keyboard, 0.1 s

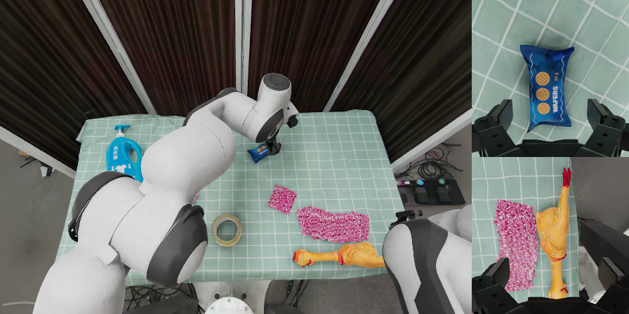R 378 651 62, 0 100 0, -3 0 -100, 85. L 89 819 437, -1 100 -1, 47 0 -88, 72. Camera 890, -2 90 43, 100 2 0

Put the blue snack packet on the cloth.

L> f2
